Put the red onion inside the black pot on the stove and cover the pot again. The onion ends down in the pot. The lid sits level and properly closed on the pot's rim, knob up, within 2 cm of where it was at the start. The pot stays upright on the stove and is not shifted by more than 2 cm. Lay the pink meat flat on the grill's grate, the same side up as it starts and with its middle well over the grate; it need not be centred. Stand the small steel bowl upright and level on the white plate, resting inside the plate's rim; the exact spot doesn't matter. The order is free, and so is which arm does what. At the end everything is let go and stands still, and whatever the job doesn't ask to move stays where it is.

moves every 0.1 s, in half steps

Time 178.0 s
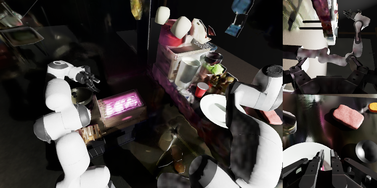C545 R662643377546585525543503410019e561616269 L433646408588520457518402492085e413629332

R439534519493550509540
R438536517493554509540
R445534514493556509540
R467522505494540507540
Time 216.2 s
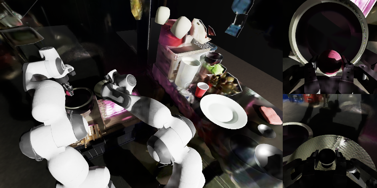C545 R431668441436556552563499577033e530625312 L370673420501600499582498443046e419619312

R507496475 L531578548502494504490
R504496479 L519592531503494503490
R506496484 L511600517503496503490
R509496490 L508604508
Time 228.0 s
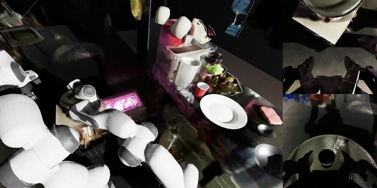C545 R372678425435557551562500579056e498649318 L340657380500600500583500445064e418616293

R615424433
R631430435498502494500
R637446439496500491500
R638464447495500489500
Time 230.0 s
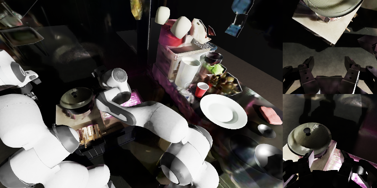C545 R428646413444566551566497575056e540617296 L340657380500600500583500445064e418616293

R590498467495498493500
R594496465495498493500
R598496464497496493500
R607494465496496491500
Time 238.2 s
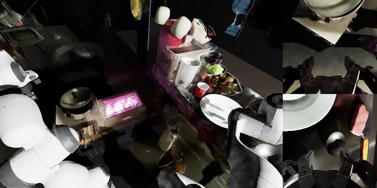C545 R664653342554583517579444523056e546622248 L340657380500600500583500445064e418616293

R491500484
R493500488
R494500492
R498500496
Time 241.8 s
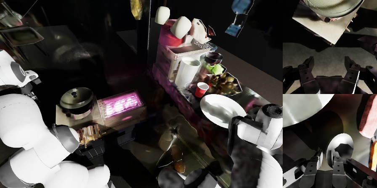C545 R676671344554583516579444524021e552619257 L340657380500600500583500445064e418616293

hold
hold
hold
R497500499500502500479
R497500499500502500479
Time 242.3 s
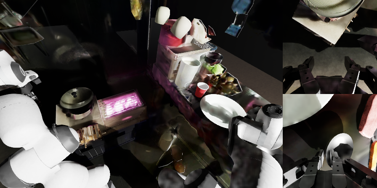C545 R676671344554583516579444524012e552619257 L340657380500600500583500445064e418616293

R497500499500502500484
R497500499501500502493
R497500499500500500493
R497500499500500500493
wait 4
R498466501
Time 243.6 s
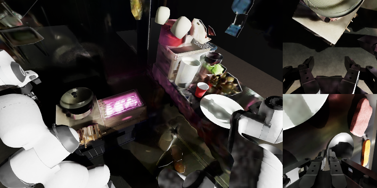C545 R673660346555582514579443524007e551619256 L340657380500600500583500445064e418616293

R416458563
R414486564504498505493
R440500542502500506493
R439504540502500506493
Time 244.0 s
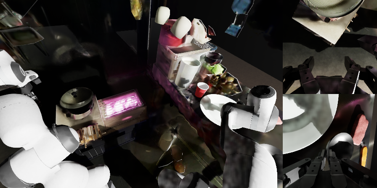C545 R662655355556582514578443524007e549619256 L340657380500600500583500445064e418616293

R433506541504500505493
R421506550504498505493
R434504540504498505493
R430504540504498505493
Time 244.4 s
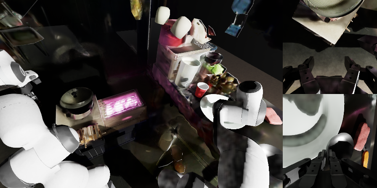C545 R654656362556582514578443524007e548619257 L340657380500600500583500445064e418616293

R428504541504498505493
R418504547504498505493
R433504536504498505493
R431506537502498506493
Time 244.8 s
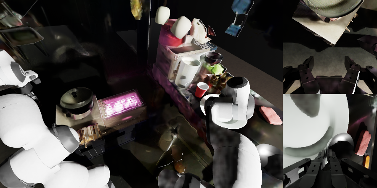C545 R644655369556582514578442524007e547619258 L340657380500600500583500445064e418616293

R427506539502498506493
R418506547502498506493
R435506538502498506493
R434514540502498506493
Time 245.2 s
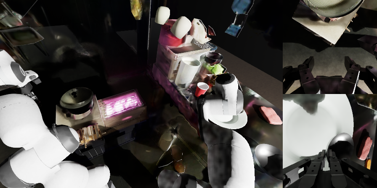C545 R634655375556582515578442524007e547619258 L340657380500600500583500445064e418616293

R439524540502500506493
R441528540502500506493
R451542533500500506493
R466548523500500506493
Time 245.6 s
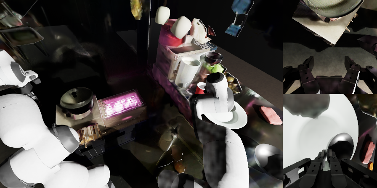C545 R627659380556582515578442523007e546618259 L340657380500600500583500445064e418616293

R480550515500500506493
R487542510502498506493
R491534510504498505493
R494528511506496504493
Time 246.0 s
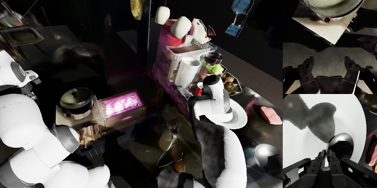C545 R625664380555583513579444523007e546618260 L340657380500600500583500445064e418616293

R494526511505496502493
R495526509505496502493
R497526508
R499524507
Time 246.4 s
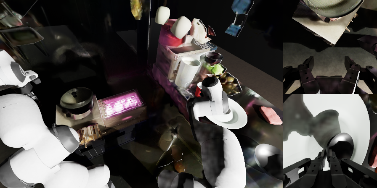C545 R625667381554583514579444524007e546618260 L340657380500600500583500445064e418616293

R500518506
R502512506
R502508506
R504506505
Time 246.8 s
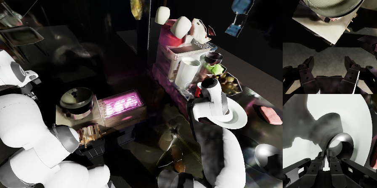C545 R624669381554583515579444524007e546618260 L340657380500600500583500445064e418616293

R503504503
hold
hold
hold
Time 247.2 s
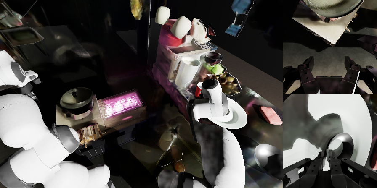C545 R625669381554583516579444523007e546618260 L340657380500600500583500445064e418616293

hold
hold
hold
hold
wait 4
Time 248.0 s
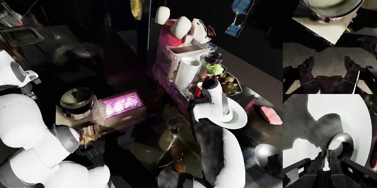C545 R625669381554583516579444523007e546618260 L340657380500600500583500445064e418616293

hold
R499500498498500501520
R499500498498500501520
R499500498498500501518
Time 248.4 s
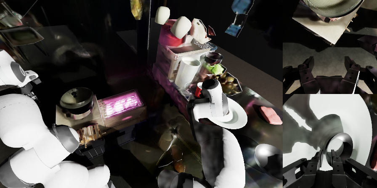C545 R625669381554583516579444523018e546618260 L340657380500600500583500445064e418616293

R499502498498500501509
hold
hold
hold
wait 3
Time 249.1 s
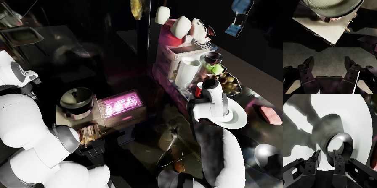C545 R625669381553583516579444524027e546618260 L340657380500600500583500445064e418616293

hold
R483470496
R464442491
R486420478502504506500
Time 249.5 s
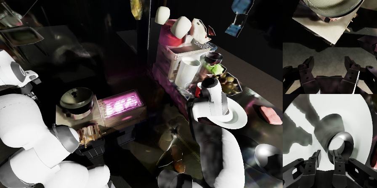C545 R622666380553583515580445524027e545618259 L340657380500600500583500445064e418616293

R517408467505508511500
R557432465507510517500
R585462469505512517500
R600488476503512518500
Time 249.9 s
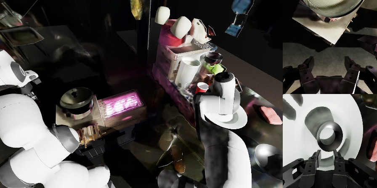C545 R628657374548587515585450518027e546619257 L340657380500600500583500445064e418616293

R576502490502508514500
R576504496502508514500
R580502499502508514500
R594500496502510514500
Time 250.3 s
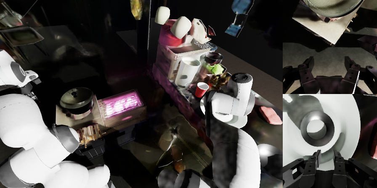C545 R639658371541590515589457514027e549618261 L340657380500600500583500445064e418616293

R577498498502508510500
R583498496503510512500
R585498497502510514500
R596498492502510516500
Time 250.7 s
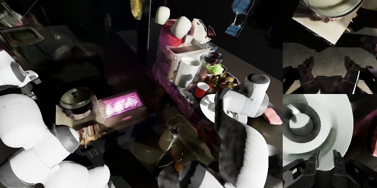C545 R649659369535592515593463510027e553617266 L340657380500600500583500445064e418616293

R580498495500508511500
R584498493500508511500
R586500494501510513500
R598500490500512515500
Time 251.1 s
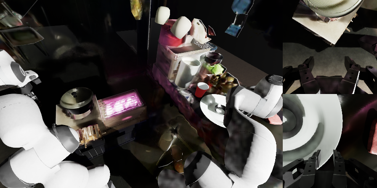C545 R660660366529594516595470505027e557616272 L340657380500600500583500445064e418616293

R582498494498510512500
R588498492498510512500
R591500495498510512500
R602500490499510513500
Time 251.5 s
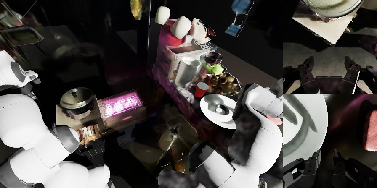C545 R671661363523596516597477501027e563616279 L340657380500600500583500445064e418616293

R586498493498508510500
R589498491498510510500
R592500492498510512500
R604500489499512513500
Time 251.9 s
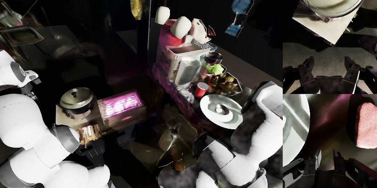C545 R680661361517597517599483497027e568617287 L340657380500600500583500445064e418616293

R587498490497508508500
R593500490495508509500
R594500491496510510500
R598498490496510510500
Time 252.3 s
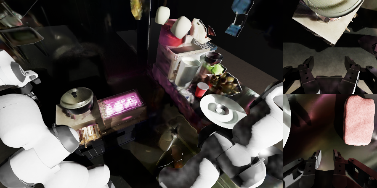C545 R690662359510598519599491493027e576620297 L340657380500600500583500445064e418616293

R591498490494508507500
R583500492493508505500
R572498496493506505500
R564496497493506503500
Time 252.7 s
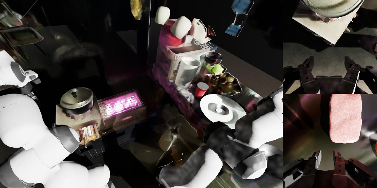C545 R701663356505598520599498489027e588627305 L340657380500600500583500445064e418616293

R558494498493506503500
R549494499492504501500
R543496499494504500500
R539496499493504499500
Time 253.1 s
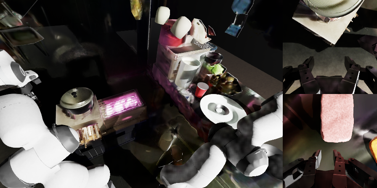C545 R706663356502598520599500487027e596632308 L340657380500600500583500445064e418616293

R537496500493504499500
R534496499494504500500
R530496500496504500500
R526496500495504498500
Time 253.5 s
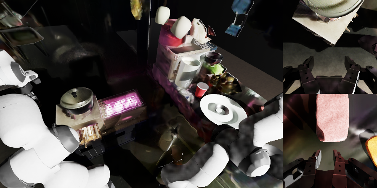C545 R709663355501598520599502487027e601636308 L340657380500600500583500445064e418616293

R520498502494504496500
R515496505494504496500
R511494506494504496500
R510494504495504498500
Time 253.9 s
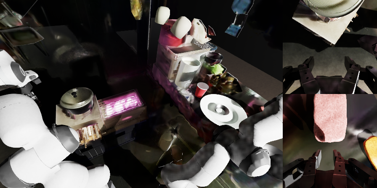C545 R710663355501598519599501487027e602638309 L340657380500600500583500445064e418616293

R510496502495504498500
R509498501497504497500
R506498500
hold
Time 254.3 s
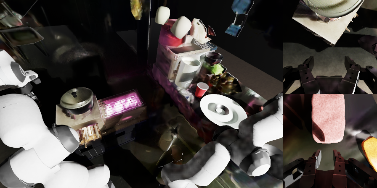C545 R711663356502598518599501486027e604639309 L340657380500600500583500445064e418616293

R500498496
R500498496
hold
hold
